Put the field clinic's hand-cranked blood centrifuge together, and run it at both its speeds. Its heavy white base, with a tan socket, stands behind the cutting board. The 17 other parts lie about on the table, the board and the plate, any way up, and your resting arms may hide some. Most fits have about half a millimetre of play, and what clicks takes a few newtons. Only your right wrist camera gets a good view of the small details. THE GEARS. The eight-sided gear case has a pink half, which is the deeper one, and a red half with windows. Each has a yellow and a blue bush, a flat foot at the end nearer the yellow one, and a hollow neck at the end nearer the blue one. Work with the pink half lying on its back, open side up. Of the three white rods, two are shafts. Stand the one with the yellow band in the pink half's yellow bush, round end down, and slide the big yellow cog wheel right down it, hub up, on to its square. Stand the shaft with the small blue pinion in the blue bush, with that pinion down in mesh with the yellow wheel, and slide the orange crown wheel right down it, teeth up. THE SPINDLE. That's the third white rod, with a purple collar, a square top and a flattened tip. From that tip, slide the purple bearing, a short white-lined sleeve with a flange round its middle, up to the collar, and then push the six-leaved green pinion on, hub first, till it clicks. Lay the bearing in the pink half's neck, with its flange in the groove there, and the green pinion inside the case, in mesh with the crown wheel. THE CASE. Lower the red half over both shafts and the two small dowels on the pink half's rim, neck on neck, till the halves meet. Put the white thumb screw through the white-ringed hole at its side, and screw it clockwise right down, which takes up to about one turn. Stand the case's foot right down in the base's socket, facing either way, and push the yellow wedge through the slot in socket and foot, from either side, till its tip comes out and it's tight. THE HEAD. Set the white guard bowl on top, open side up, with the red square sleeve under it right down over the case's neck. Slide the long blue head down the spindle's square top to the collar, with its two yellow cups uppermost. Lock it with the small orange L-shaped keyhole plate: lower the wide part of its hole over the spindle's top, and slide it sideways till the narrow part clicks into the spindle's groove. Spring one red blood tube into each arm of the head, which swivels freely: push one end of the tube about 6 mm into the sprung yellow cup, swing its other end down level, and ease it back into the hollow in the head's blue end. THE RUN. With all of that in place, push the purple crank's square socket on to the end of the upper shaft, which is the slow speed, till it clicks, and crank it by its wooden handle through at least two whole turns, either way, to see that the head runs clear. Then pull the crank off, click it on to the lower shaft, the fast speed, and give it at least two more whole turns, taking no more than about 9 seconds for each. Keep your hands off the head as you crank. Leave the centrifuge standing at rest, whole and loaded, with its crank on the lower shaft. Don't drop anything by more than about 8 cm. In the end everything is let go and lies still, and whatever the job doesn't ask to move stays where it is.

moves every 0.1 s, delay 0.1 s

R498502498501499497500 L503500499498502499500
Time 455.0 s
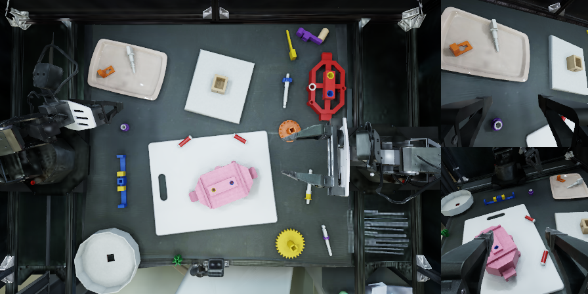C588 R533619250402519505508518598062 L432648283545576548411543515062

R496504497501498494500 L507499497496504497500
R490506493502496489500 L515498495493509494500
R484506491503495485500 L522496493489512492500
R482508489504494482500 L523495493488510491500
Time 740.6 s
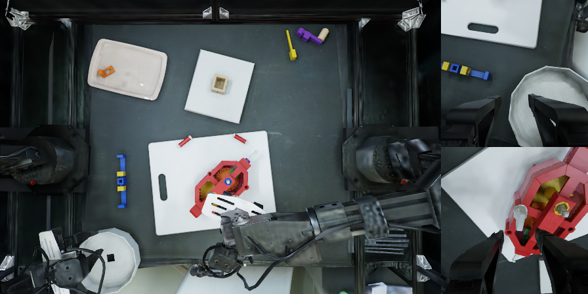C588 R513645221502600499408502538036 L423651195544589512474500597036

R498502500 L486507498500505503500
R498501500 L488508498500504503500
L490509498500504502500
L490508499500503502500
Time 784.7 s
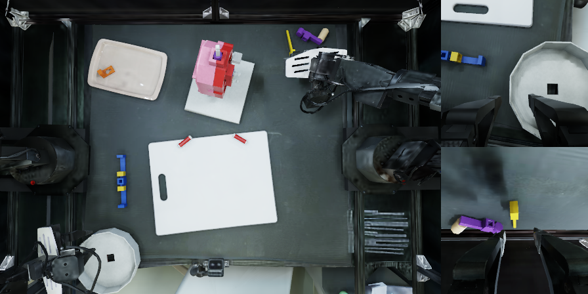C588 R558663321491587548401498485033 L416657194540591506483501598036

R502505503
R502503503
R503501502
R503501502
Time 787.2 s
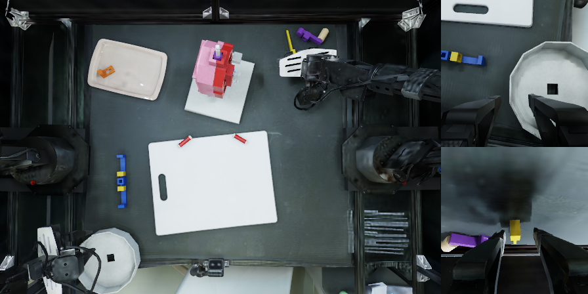C588 R557672325491587548401499483033 L416657194540591506483501598036

R504506504
R503505504
R504504503
R503502503
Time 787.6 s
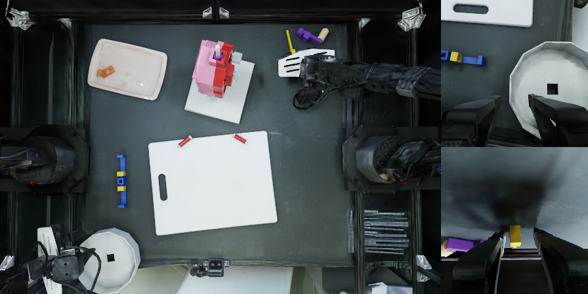C588 R556675326491587548402499483033 L416657194540591506483501598036

R504501502500501499468
R504501502500501499468
R504501501500500499481
R504501501500500499490
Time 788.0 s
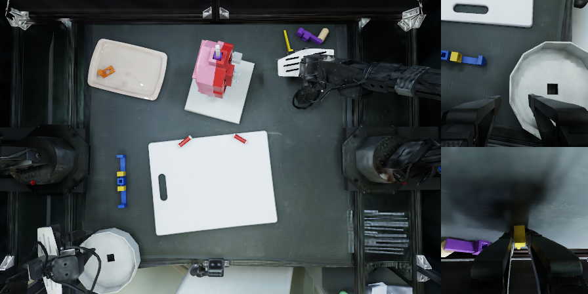C588 R556675327491587548402499483011 L416657194540591506483501598036

R504501501500501499490
R504501501500501499490
R504501501
R505501501
R505501501
R504501501
R505501501
R504501501
R505501501
R505501501
R505501501
R505501501
R505501501
R504501501
R504501500
R502501500
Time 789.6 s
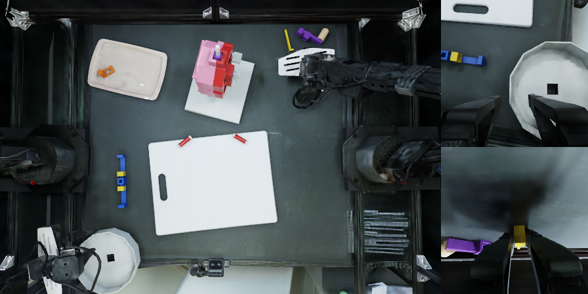C588 R557675327491587548401499483011 L416657194540591506483501598036

R502501499
R502501499
R502501499
R502501499
R502501499
R502501499
R502501499
hold
R500495499
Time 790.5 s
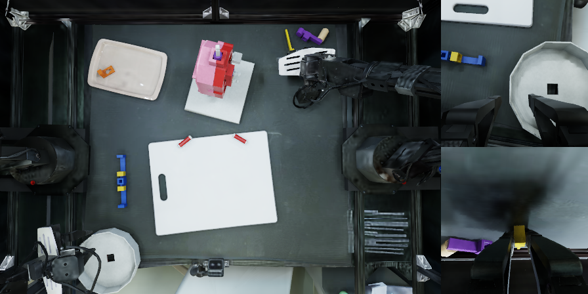C588 R557675327491587548401499484011 L416657194540591506483501598036

R500490499
R501477498
R500466497
R503462488501504503490
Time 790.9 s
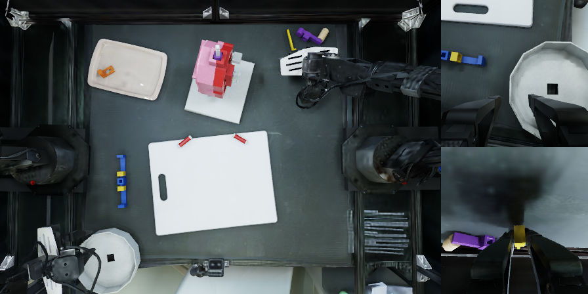C588 R558671326493588547402502482011 L416657194540591506483501598036

R505463480502506503490
R501473467502506502490
R495483459502505501490
R491488459502505501490
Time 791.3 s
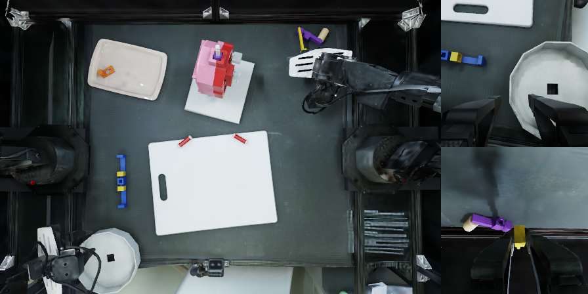C588 R561661319495587549400500491011 L416657194540591506483501598036

R486491461502504500490
R482494462502504500490
R479495461502504500490
R483496474
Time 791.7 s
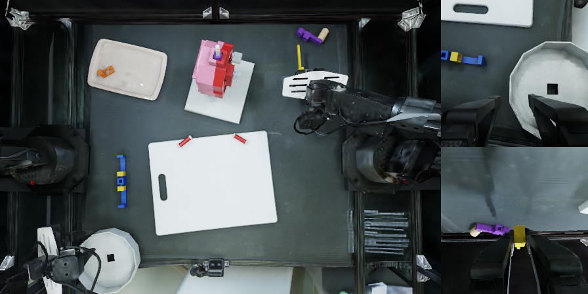C588 R557659306499586551400500498011 L416657194540591506483501598036

R479496477502502500490
R474497476502503501490
R467498467502503501490
R475498476
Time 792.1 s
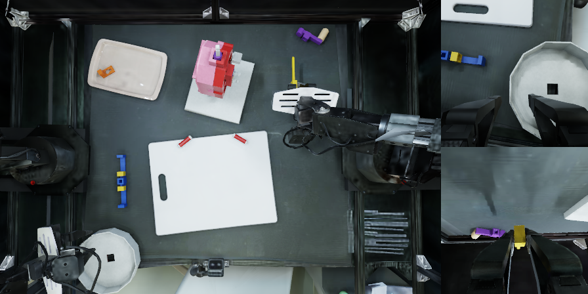C588 R552659297502585552400501503011 L416657194540591506483501598036

R474499478501502501490
R470500477501503501490
R462500471501503501490
R472499477
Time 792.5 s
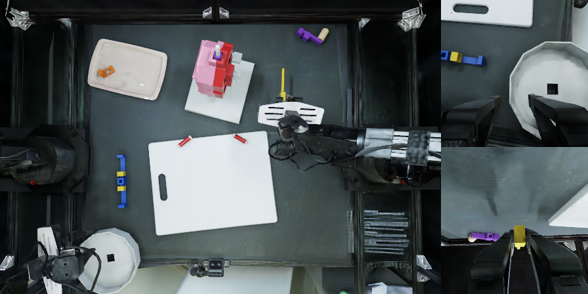C588 R544659289505584553400501507011 L416657194540591506483501598036

R472500480501502501490
R467501479501503502490
R460501474501503502490
R470499479
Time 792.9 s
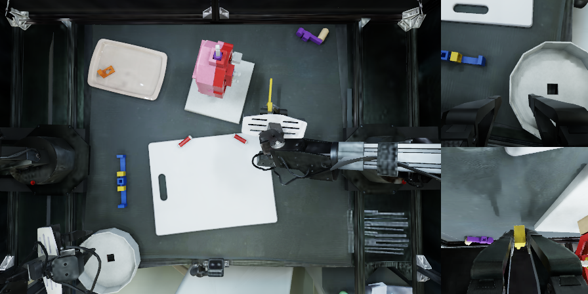C588 R535660282507584554401502511011 L416657194540591506483501598036

R469500482501502502490
R464502482501503502490
R458502479501504502490
R469500482
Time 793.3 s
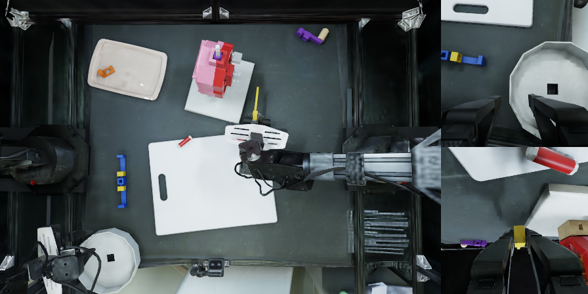C588 R523662276510583555401502515011 L416657194540591506483501598036

R468500483501502502490
R463502485501503502490
R456503483501504503490
R468500486500503503490
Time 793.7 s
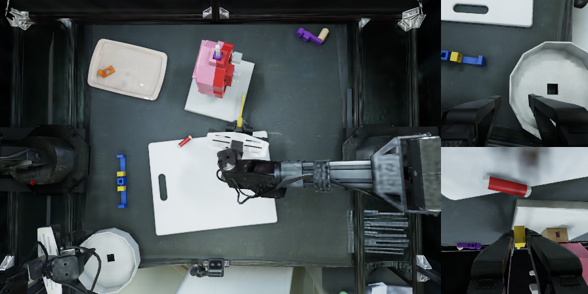C588 R513665272513582555402502519011 L416657194540591506483501598036

R468500489501503503490
R466500491501503503490
R465500492501503503490
R469499492500502503490
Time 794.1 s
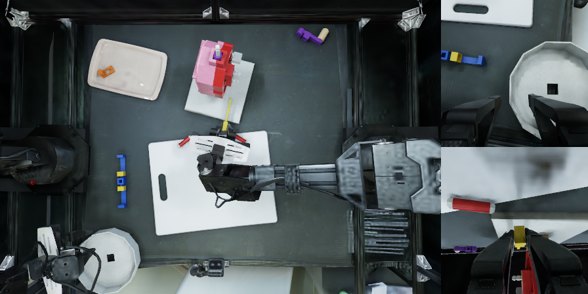C588 R505667271515582556403502523011 L416657194540591506483501598036

R477497493
R481496496500500503490
R484496499500501502490
R484497500
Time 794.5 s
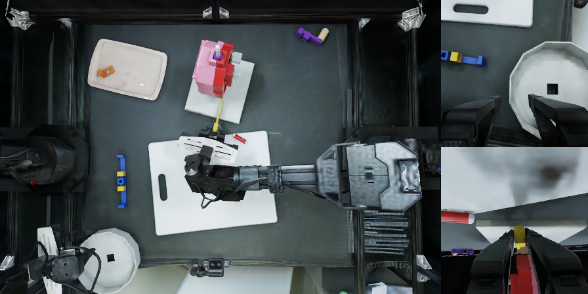C588 R499669270516582556403502526011 L416657194540591506483501598036

R486496502
R487495503500501503490
R490494505501501503490
R493495506500500503490
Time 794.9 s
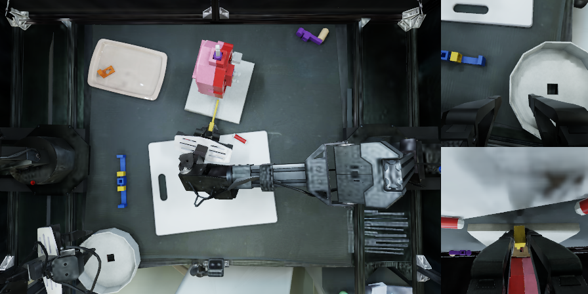C588 R496670271517581555404502527011 L416657194540591506483501598036

R495494505500500503490
R495492504500500503490
R495492502
R495492500
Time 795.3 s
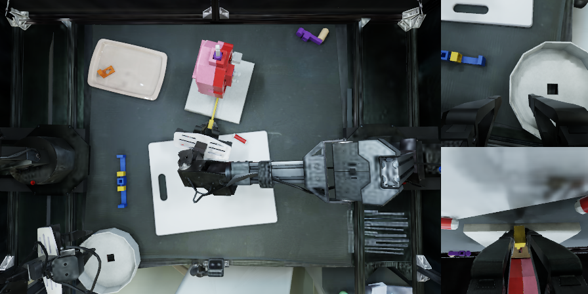C588 R496671273518581555404502527011 L416657194540591506483501598036

R495492499
R495492499
R495492499
R495492499
R495492499
R496493499
R496493499
R496493499
R496493499
R496494499
R497495499
R497495499
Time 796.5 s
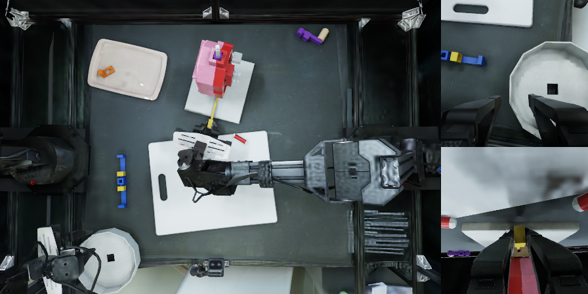C588 R495670273517581556404501527011 L416657194540591506483501598036

R498495499
R499496499
R498496499
R499496499
R499497499
R499497499
R499496499
R499497499
R499497499
R499497499
R499497499
R499497499
R499498499
hold
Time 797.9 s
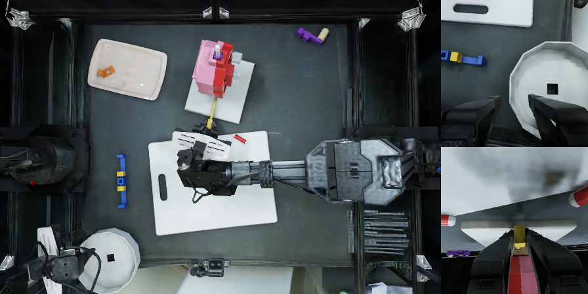C588 R495669273516582556404501527011 L416657194540591506483501598036

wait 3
R500500500
R501501502
R500501503
R501502503
R501502504
R503502507
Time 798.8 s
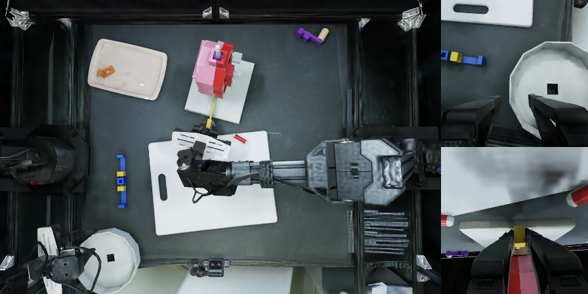C588 R494669273515582556404500526011 L416657194540591506483501598036

R503502508
R505502511
R506502512
R506502511
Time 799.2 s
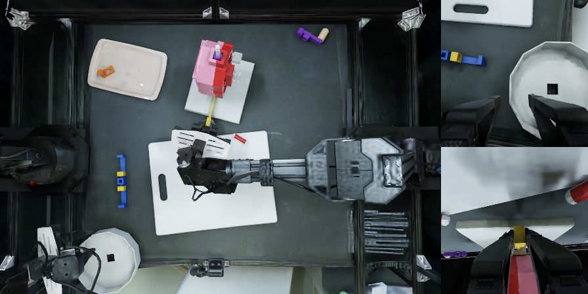C588 R494669275514582556403499526011 L416657194540591506483501598036

R507502511
R507502511
R507502512
R507501515
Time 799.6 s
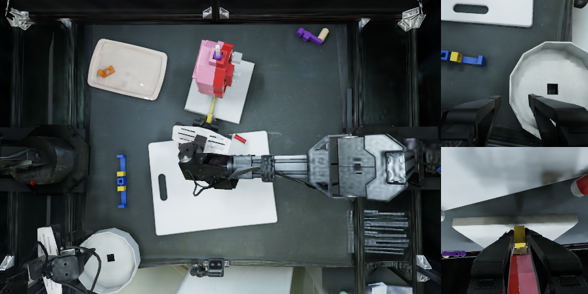C588 R495669277514582556403499526011 L416657194540591506483501598036

R508501519
R510502523
R511501527
R512501532501503499490
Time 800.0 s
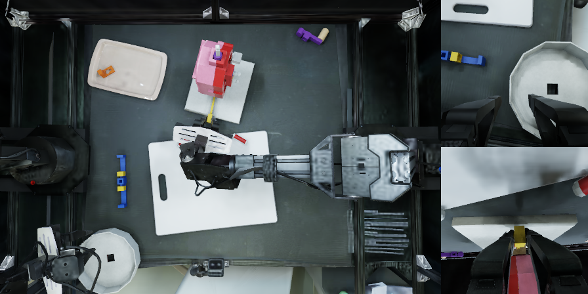C588 R495669277513582555403499524011 L416657194540591506483501598036

R512501535501504499490
R512501535502504498490
R513501538502505498490
R514501541502505498490
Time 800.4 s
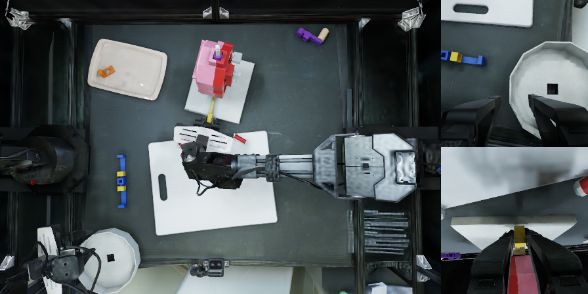C588 R495669277511583555402499521011 L416657194540591506483501598036

R515501544502506498490
R516501543502506498490
R516500544503507498490
R517501544503507497490
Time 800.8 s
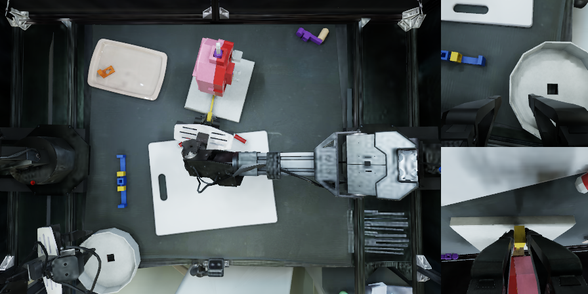C588 R495669279510583554402498520011 L416657194540591506483501598036

R517501542503507497490
R516501540503507497490
R516501538502507498490
R516501537502506498490
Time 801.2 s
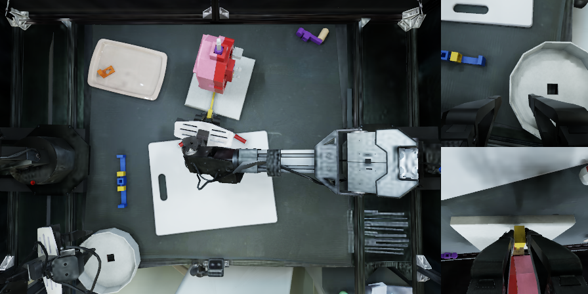C588 R495669280510583555402498521011 L416657194540591506483501598036

R515501536502506498490
R515501536503507497490
R515501536503507497490
R515501536503507497490
R515501536503507498490
R515502536502507498490
R515502536502507498490
R515501536503507498490
R515501536503507497490
R500500500500500500490
hold
R501500502
R502500503
R501500503
R501500503
R502500503
R501500503
R501500503
R501500503
R502500503
R502500503
R501500503
R501500503
R501500503
R502500503
R501500503
R501500503
R501500503
R501500503
R501500503
R501500503
R501500503
R501500503
R501500503
R501500503
R501500502
R501500502
R501500503
R501500502
R501500500
R500500498
R500501496500499500490
R500501494
R500501492499500500490
R501502491499501500490
R502502492499502500490
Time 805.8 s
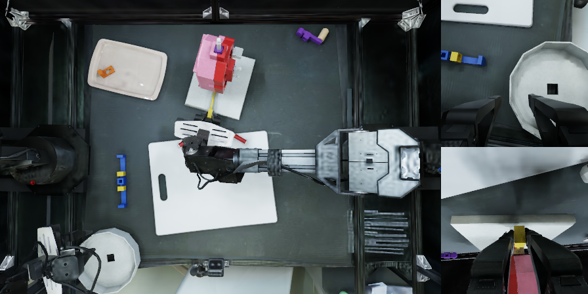C588 R495669280510583554402498521011 L416657194540591506483501598036

R501502492
R501502494499502501490
R500502497
R500502498
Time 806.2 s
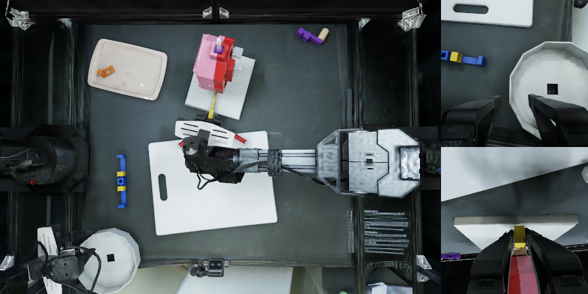C588 R496669280511584554403498523011 L416657194540591506483501598036

R501502499
R501502500
R502502500499502500490
R502501500
R502501499
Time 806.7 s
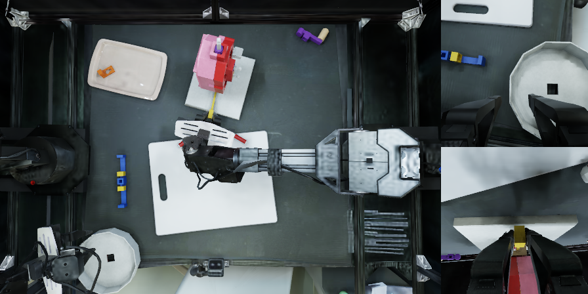C588 R496669280511584553403498523011 L416657194540591506483501598036

hold
hold
hold
hold
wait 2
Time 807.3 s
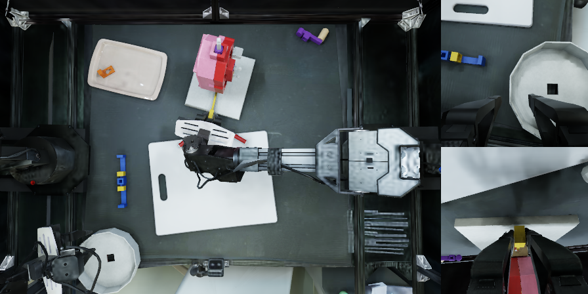C588 R496669280511584553403498524011 L416657194540591506483501598036

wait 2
R501501501
R501501501
R502501503
R503501504500501499490
R503501505
R502501505
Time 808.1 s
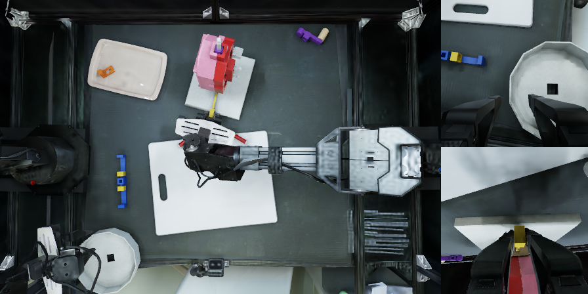C588 R496669281512584553403498525011 L416657194540591506483501598036

R502501506500501500490
R503501506
R503501507500502500490
R503501506
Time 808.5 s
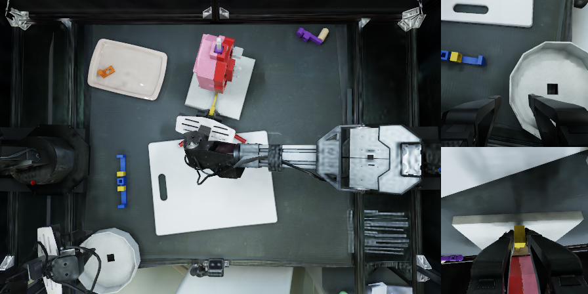C588 R496669282512584552403497526011 L416657194540591506483501598036

R503501505
R504502506
R503501505
R503501504
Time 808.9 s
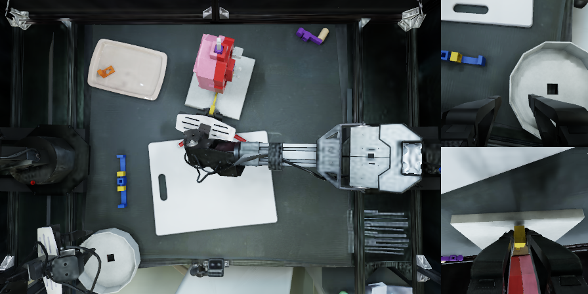C588 R496669283512584552404497527011 L416657194540591506483501598036

R502501502
R502501502
R502501502
R502501502
R502501502
R502501502
R502501502
R502501501
R502501501
R502501502
R502501501
hold
R501501501
hold
R502501501
R502501501
hold
R501501501
R502501502
R502500503
R502501504
R503501507
R503500508
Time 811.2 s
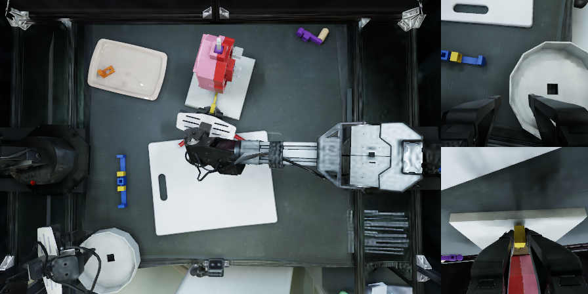C588 R497669284512584552404498526011 L416657194540591506483501598036

R503501509
R503501508
R503500507
R502500507
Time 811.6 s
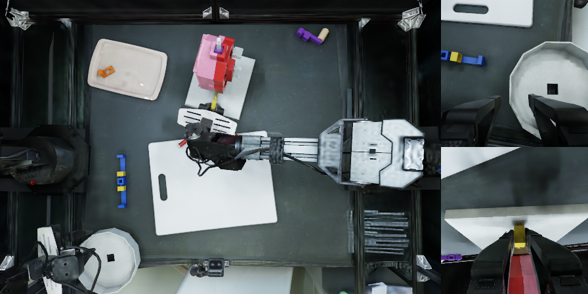C588 R498669287512584552404498527011 L416657194540591506483501598036

R503500508
R503500509
R502500508
R503500509
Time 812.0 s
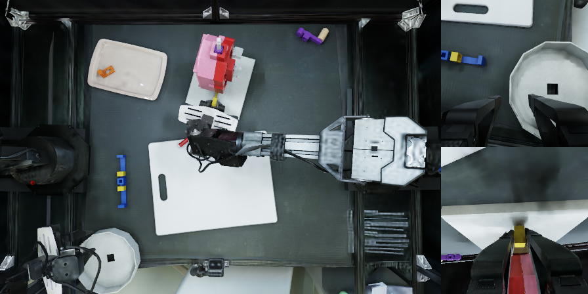C588 R498669289512584552404497527011 L416657194540591506483501598036

R503500511501501499490
R503500513
R504500514
R504500516
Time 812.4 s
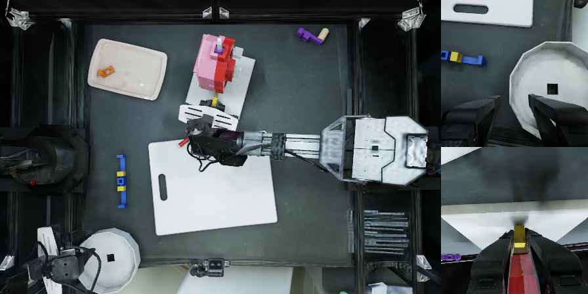C588 R498669289512584552404498526011 L416657194540591506483501598036

R504500516
R504500516
R504500515
R504500515
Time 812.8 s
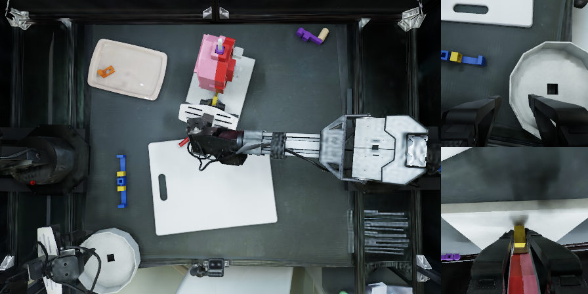C588 R498669290512584552403498526011 L416657194540591506483501598036

R504500515
R504500515
R504500515
R504500515
R504500515
R504500514
R504500514
R504500514
R504500514
R504500514
R504500514
R503500514
R503500514
R503500515
R503500515501501500490
R502501515
R503501514500501500490
R503501514
R504501514
R502501504499501500490
R500501495
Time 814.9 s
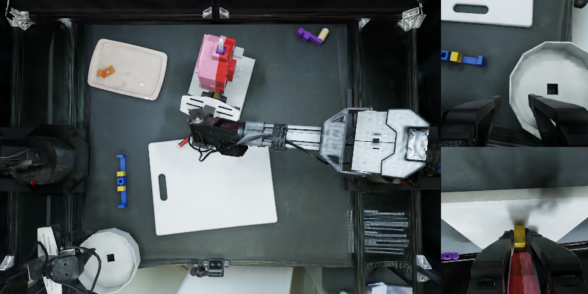C588 R500669295513584552404498527011 L416657194540591506483501598036

R500501494500500499490
R500500495
R500500494
R500500494501500499490
R500499494
R499498495
R499499495
R498499495502499500490
R498499495
R498499495
R498500495
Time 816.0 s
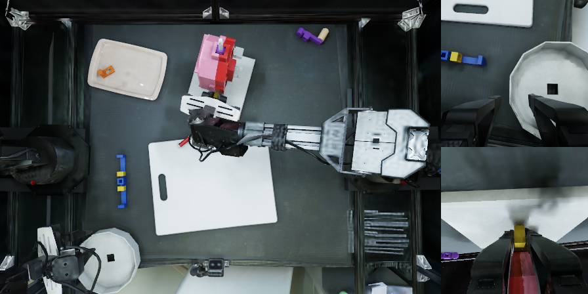C588 R500669295513584552404498527011 L416657194540591506483501598036

R498500495500499500490
R498500495
R498500495
R498500495
R498500495
R498500495
R498500495
R499500496
R499500496
R499500496
R498500495
R498500495
R498500496
R498500496
R498500496
R498500496
R498500496
R499500496
R498500496
R498500496
R499500496500500500509 L501502501
R499500496 L502505501
R499500496500500500515 L504511503
R499500497500500500514 L506516506
